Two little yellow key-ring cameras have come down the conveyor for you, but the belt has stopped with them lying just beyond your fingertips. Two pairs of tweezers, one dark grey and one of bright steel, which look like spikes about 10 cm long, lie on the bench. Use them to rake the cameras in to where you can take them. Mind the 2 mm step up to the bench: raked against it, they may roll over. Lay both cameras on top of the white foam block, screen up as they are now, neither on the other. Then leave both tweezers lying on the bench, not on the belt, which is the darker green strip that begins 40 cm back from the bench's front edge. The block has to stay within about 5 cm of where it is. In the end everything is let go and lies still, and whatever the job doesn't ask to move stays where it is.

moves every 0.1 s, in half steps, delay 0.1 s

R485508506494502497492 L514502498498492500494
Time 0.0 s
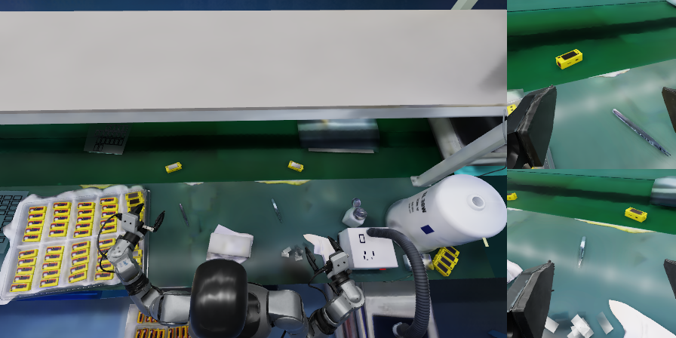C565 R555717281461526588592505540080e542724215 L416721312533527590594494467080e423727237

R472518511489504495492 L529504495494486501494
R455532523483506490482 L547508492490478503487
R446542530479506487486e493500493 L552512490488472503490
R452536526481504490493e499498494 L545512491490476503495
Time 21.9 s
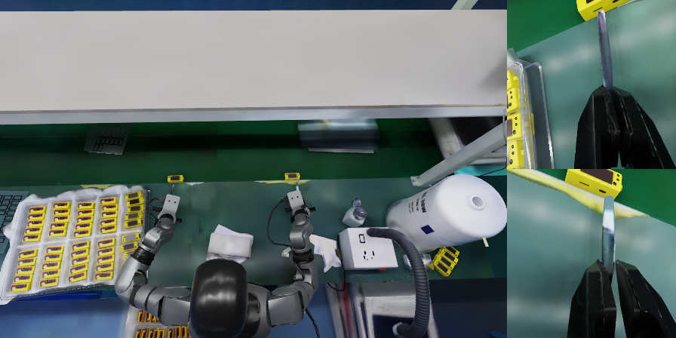C565 R550748328511564576593466515008e546725252 L421748323481565574592537491004e412709250

R502498486522524531493 L515490492530474465497
R503498490521522527493 L513490496528476467497
R504490499518516518493 L506484503525480477497
R501490504516514514493 L503486506523482481497
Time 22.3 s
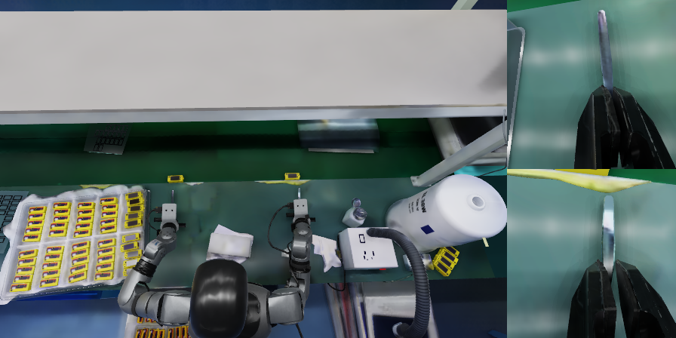C565 R550752323510561579599485499008e539730245 L423751318483561577598518507004e413715242

R499492506517512512493 L501490506518484484497
R498496504515512512493 L501494506516486486497
R500496504511510509493 L497490508515488490497
R497492508509508507493 L497490508513490492497
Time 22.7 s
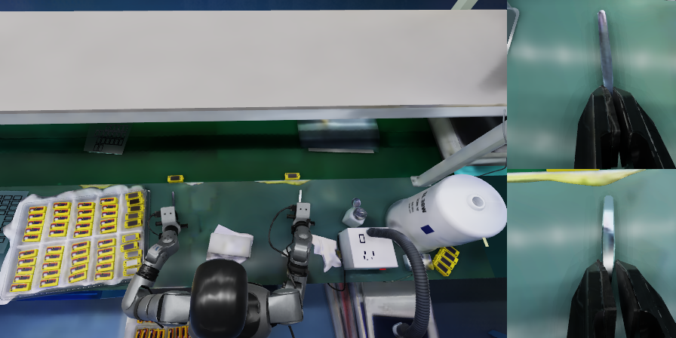C565 R551754321510558581599495491008e536731243 L424753317484559579599507515004e415718238

R497494508509506505493 L495490507513490496497
R495496507508504503493 L497490508510492497497
R495498507506502501493 L497492508510492497497
R495500507506502501493 L497494508508494497497
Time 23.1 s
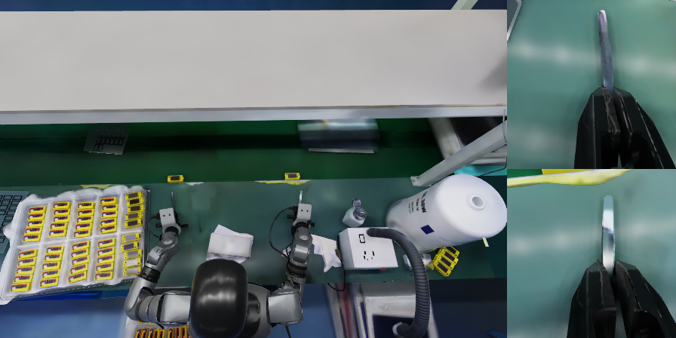C565 R551755321510556582599499488008e534732242 L424755317483557580598503519004e416719237

R495500505 L497494506508494499497
R493498505 L498494504506496501497
R493496505 L498494504504496502497
R493496505 L498494504
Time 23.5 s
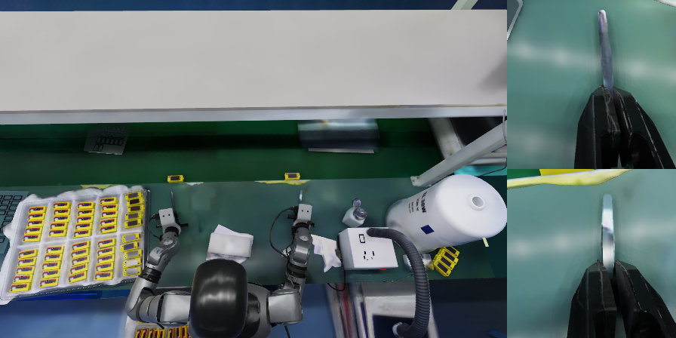C565 R551755322510555583599500488008e534732241 L424755317483556581598501521004e416720237

R493496505 L498494502
R493496505 L500494502
R493496505 L502494502
R494496503 L502494502
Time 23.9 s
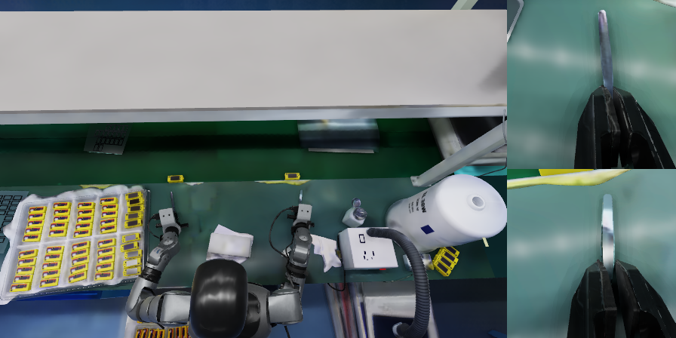C565 R551755322511555583599500487008e534732241 L424755317482555581598501521004e416720237

R496496503 L502494502
R496494501 L501494504
R498496502 L500494504
R498496502 L500496502
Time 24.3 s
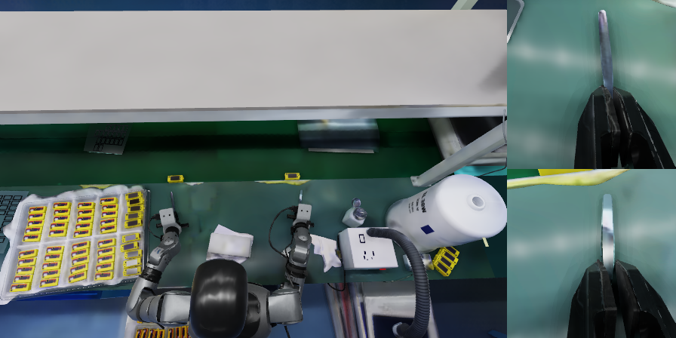C565 R551755322512555583599500486008e533732241 L424754317481555581598501522004e416720237

R500496502
R500496502
R500496502
R500496502
hold
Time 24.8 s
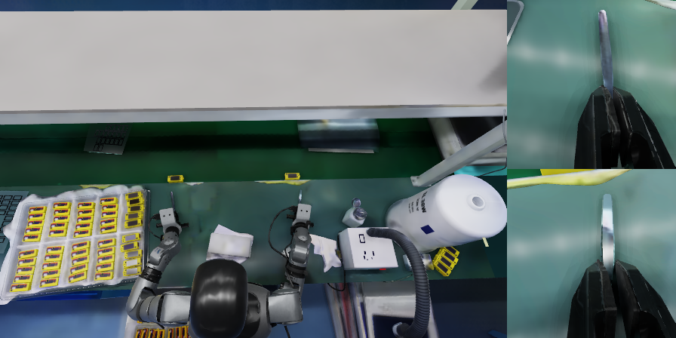C565 R551755322511555583599500487008e533732242 L424754318481555582598501521004e416720237

hold
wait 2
R500498502500502500514 L500500500502500500515
R500500502500502500511 L500500500500500500515
R502500500500500500507 L500500500500500498510
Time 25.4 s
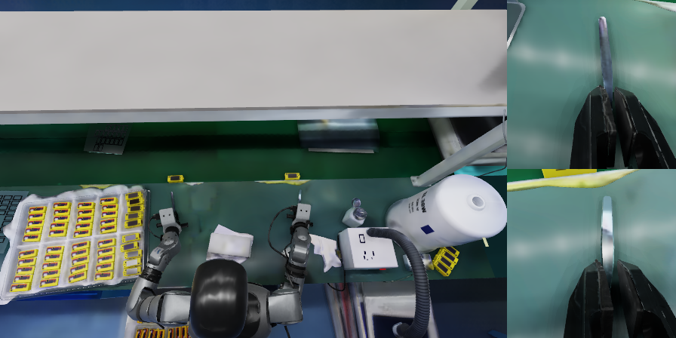C565 R550755322511554583599500487015e533732242 L424754318481554582598501522012e416720237

R502504496
R504504497
R502504496
R501488504 L499486506498502500500
